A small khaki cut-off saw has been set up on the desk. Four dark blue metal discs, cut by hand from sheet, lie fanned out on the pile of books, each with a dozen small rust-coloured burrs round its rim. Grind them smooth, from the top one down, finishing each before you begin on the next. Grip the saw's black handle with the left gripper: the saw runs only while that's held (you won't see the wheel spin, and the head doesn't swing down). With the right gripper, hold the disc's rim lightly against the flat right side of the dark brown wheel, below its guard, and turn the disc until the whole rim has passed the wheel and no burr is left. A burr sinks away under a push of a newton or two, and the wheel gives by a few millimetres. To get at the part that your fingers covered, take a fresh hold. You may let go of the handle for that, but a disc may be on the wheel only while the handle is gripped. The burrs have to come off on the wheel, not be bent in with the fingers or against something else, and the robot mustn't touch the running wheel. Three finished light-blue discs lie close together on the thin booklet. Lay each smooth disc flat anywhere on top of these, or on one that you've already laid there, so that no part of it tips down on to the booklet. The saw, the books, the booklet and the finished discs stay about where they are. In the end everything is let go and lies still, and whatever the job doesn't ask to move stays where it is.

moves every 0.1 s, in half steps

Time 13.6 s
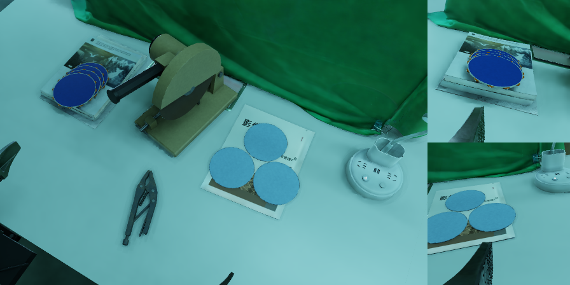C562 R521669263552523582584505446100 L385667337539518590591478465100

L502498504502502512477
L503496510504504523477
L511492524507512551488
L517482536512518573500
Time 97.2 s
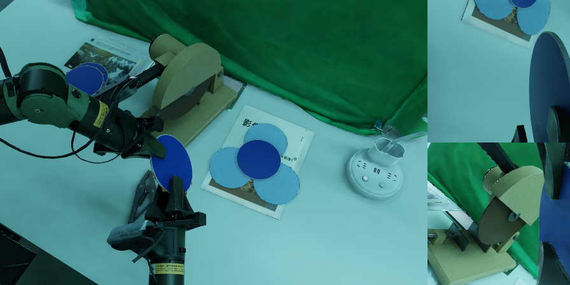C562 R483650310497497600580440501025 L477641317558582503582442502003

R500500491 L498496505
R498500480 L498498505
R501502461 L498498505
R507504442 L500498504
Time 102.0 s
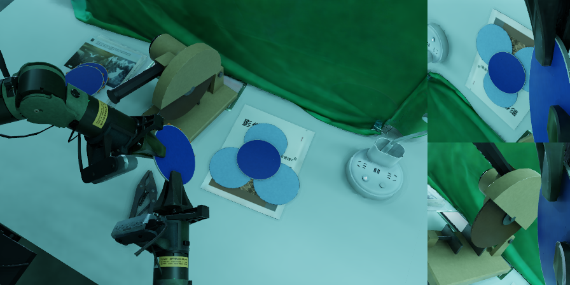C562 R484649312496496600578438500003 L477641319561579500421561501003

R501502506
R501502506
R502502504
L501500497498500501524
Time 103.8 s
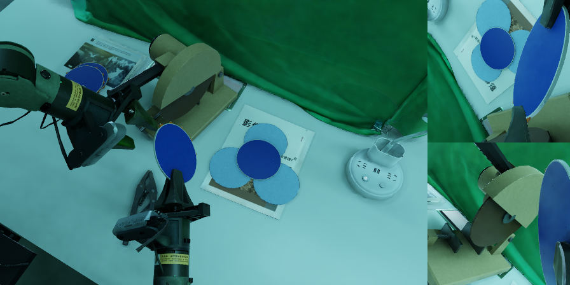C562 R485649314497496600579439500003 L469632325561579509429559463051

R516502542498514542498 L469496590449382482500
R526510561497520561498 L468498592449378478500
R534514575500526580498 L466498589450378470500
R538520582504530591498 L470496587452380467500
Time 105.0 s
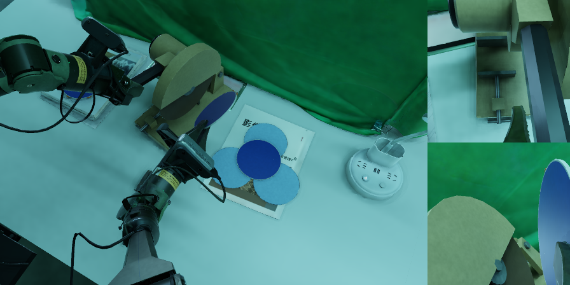C562 R498660347551506586560569460003 L459640356542576549575501434051

R515560540537538585498 L523544533500494496500
R511564537541538583498 L520534523
R505564534542538577498 L513520516
R499564532542536573498 L507512512
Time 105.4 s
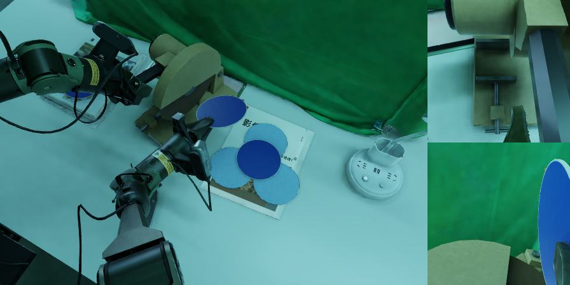C562 R500669354566514574513595471003 L462645359543576549576499435051

R487552530533526557498 L503508510503500501460
R480542529527518542498 L502508508503500501460
R477526524515508524498 L502508508503500501463
R478516519508500511498 L505506504502502499477
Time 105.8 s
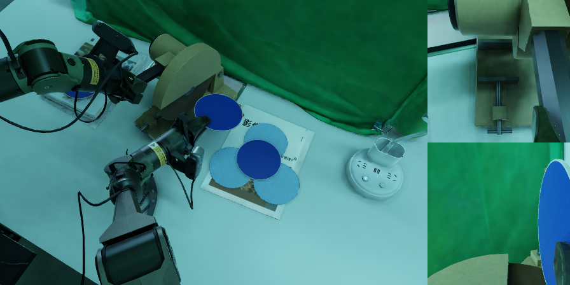C562 R498674358570519569488598485003 L461645359542576549576500435024

R485508510 L505506504502502499477
R492506507 L505506504502502499477
R494506506 L505506504
R496506505 L505506504
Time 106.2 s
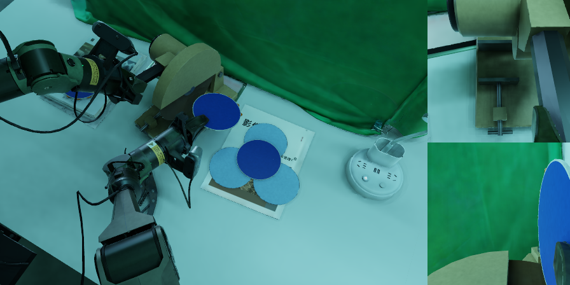C562 R497674359570519569487598487003 L461645359543576550576500435024

R496506505 L505506504
R495506503 L505506504
R495504503 L505506504
R495504503 L505506504
R495504503 L504506503
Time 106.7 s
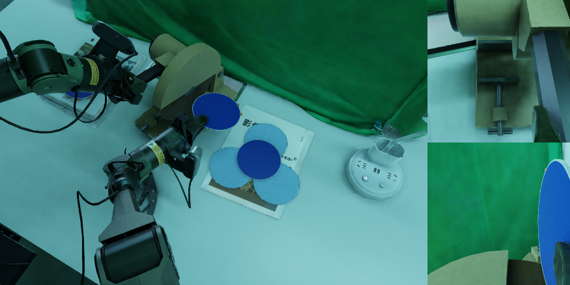C562 R497674359570519569487598487003 L461645359543576550576500435024

R496504502 L505506502
R496504502 L506506503
L505504504
L505506504
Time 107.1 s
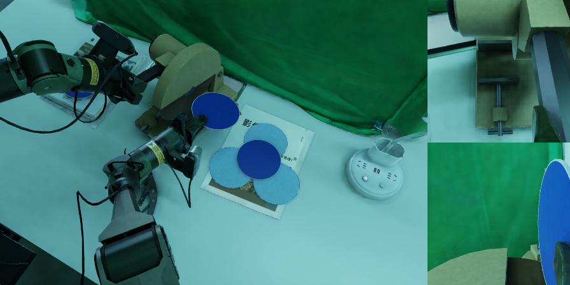C562 R496675359569518570487598486003 L461645359543576550576500435024

L505506504
L505506504
L505506504
L505506502
R495500503 L505506502
R488500507501498502498 L505506504
R481500511502500504498 L505506504
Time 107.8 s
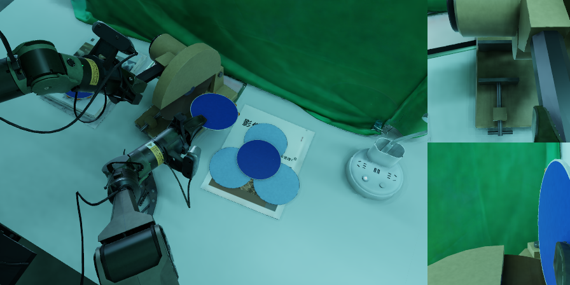C562 R495675360569519570487598486003 L461645359543576550576500435024

R478496514505502504498 L505506504
R484494513504500503498 L504506503
R493494508504496500498 L504506503
R495492507505482493498 L505506504
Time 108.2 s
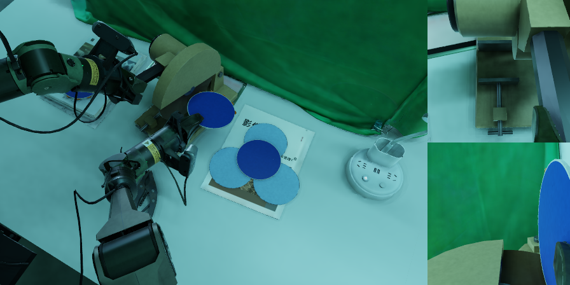C562 R494676361568518571487598487003 L461645359543576550576500435024

R498492505504472486498 L505506504
R503488505505456479498 L504506503
R505482504504448475498 L505506502
R506478503504440470498 L505506502
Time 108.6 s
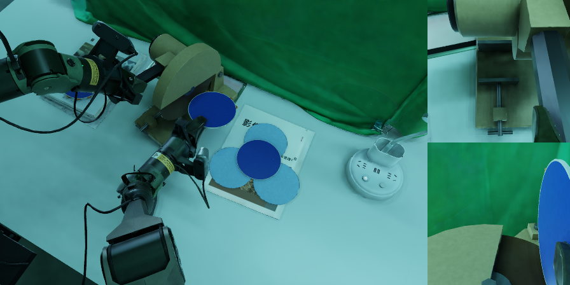C562 R496677360553511584503599486003 L461645359543576550576500435024

R505474502503438469498 L505504504
R504472500503438469498 L505506504
R504472498503440469498 L505506504
R504474495506442469498 L505506504
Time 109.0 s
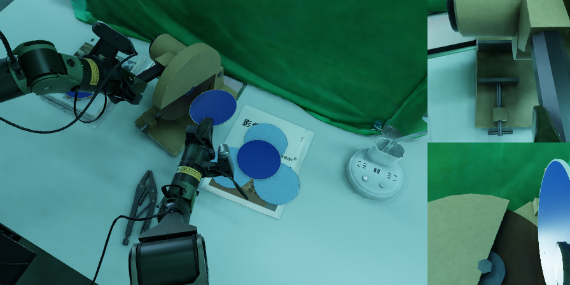C562 R498676359523506597524596488003 L461645359543576550576500435024

R501474493506444469498 L505504504
R501476490508446468498 L504504503
R501474490510446467498 L505506502
R497472490512448464498 L504506503
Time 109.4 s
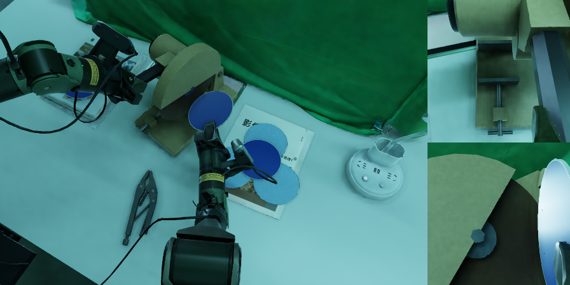C562 R499678357493506600542591497003 L461645359543576550576500435024

R497476490513448461498 L504504503
R495476491515452457498 L504506503
R497480495517454456498 L505506502
R494484494517456452498 L505504502
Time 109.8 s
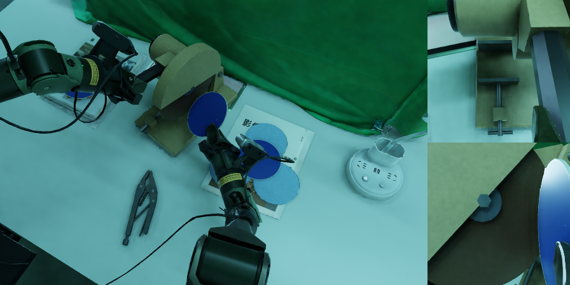C562 R499678355468508594560579513003 L461645359543576550576500435024

R492486493519456447498 L505504502
R490488494521460443498 L504506503
R490490494525464441498 L504506503
R491492496526470438497 L504506503
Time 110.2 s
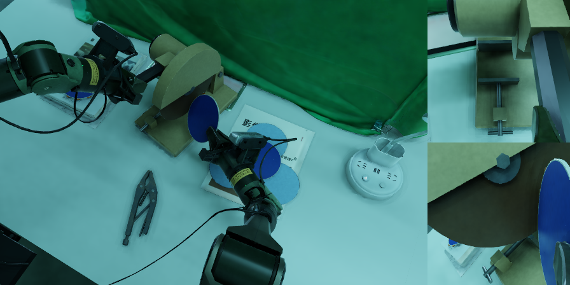C562 R498679353451514586576555535003 L461645359543576550576500435024

R491494496527472437498 L504504503
R492496498528478435497 L505506502
R494496501530484434498 L505506502
R495496503532490433498 L505504502
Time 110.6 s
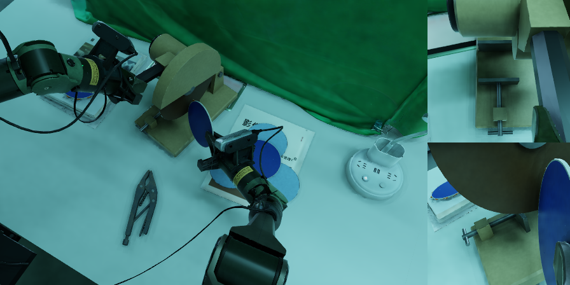C562 R497683352446522581584520550003 L461645359543576550576500435024

R496490505534496433498 L505504504
R493488504533500434498 L505504504
R491492505531504435498 L504504503
R493492508529508436498 L505504502
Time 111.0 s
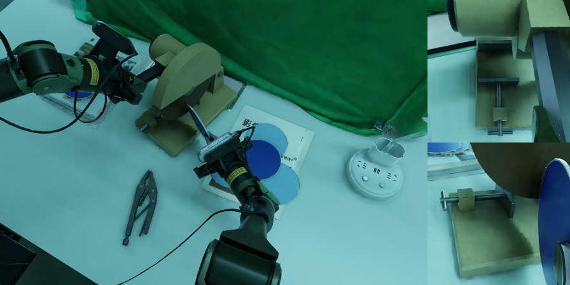C562 R497685351454529584583480552003 L461645359543576550576500435024

R496490509528512439498 L505506502
R499488510526516443498 L505506502
R500488512524520444498 L505504502
R500488513520522446498 L505504502
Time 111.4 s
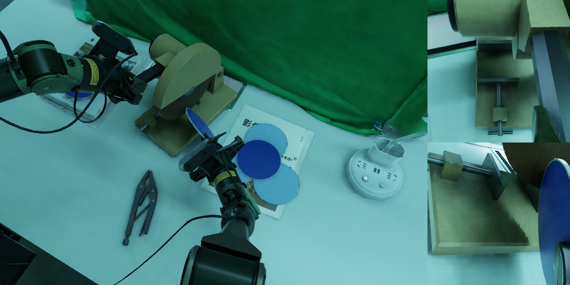C562 R497686352470533590573448544003 L461645359543576550576500435024

R500486513518526449498 L504506503
R500486513515530456498 L505506504
R500484512514532458498 L505504504
R499486510511536462498 L505504502
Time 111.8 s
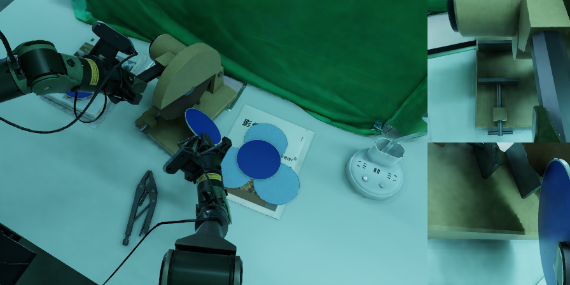C562 R496688353491533594561427531003 L461645359543576550576500435024

R496486509510538465498 L505506502
R496488509507544467498 L505504502
R495490507505546468498 L504504503
R492488511503550469498 L504506503
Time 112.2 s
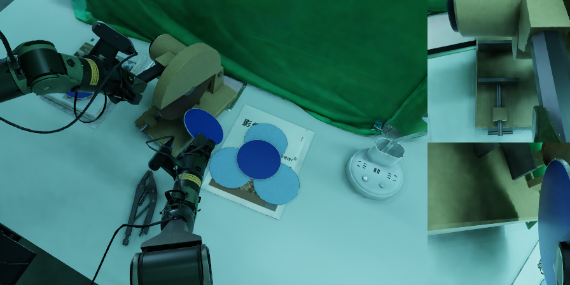C562 R495689353514533593552417521003 L461645359543576550576500435024

R493486513503554469498 L505506502
R492482515504556470498 L505504502
R492480514504558473498 L505506502
R493474513505552479498 L504504503
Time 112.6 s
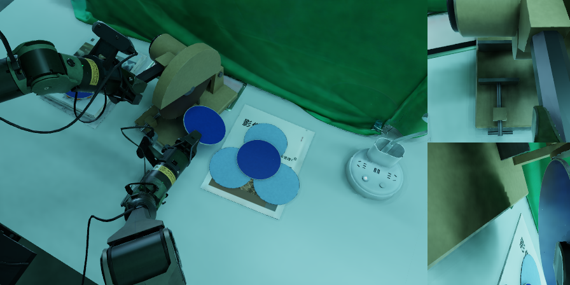C562 R493689355548527583538408508003 L461645359543576550576500435024

R493472513504546482498 L504506503
R497472511505534488498 L504506503
R496472509505524493498 L505504502
R497476506508510498498 L505504502
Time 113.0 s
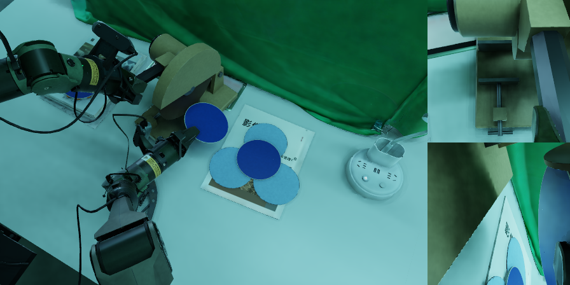C562 R492687357564523573532405502003 L461645359543576550576500435024

R498478505507502501498 L504504503
R504480500505500502498 L505506504
R512480493 L504506503
R522478486503502501498 L505504502
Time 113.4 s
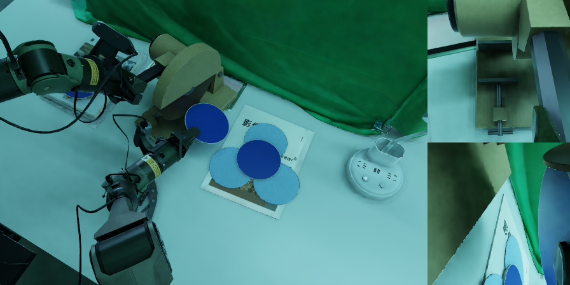C562 R493687356564522573531405502003 L461645359543576550576500435024

R526478481502504499498 L505504502
R523480488 L505504502
R519482494504504503498 L504506503
R517482498505504502498 L504504503
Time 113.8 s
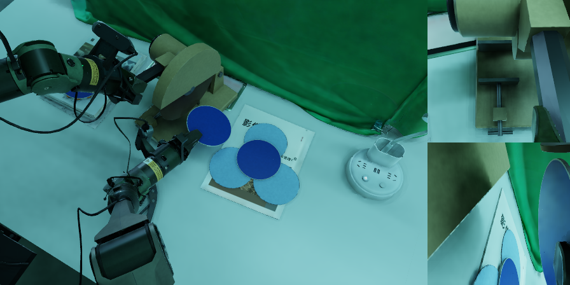C562 R494687354564523573530405504003 L461645359543576550576500435024

R513480500506504503498 L505504502
R513482500506504503498 L505504502
R513482500506504503498 L504506503
R511486499504504503498 L504504503
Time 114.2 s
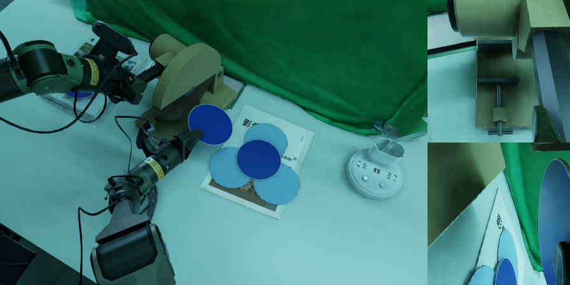C562 R495685354564522573531405502003 L461645359543576550576500435024

R506492499 L504506503
R504496498 L505504502
L505504502
L505504502
L504506503
L504506503
R511500499508502507498 L504504503
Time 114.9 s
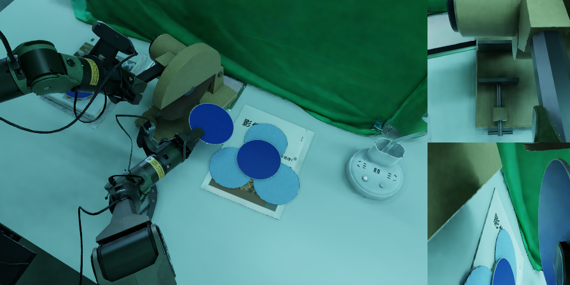C562 R496684354565522573531405501003 L461645359543575550576500435024

R517498498514502513498 L504504503
R535498497531502531498 L505504502
R545496498545500544498 L505506502
R552496499556498561498 L505506502
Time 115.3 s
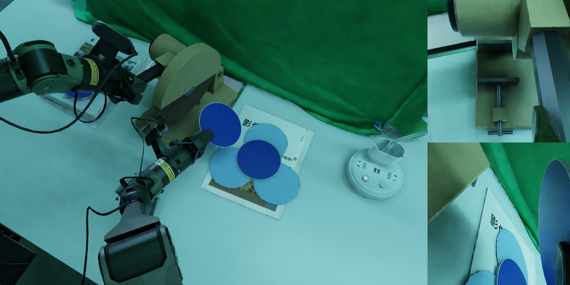C562 R501684353564521574543411487003 L461645359543575550576500435024

R553498501563494573498 L505504504
R548500501563494582498 L504504503
R543500499561494587498 L504506503
R538500498557494592498 L505506502
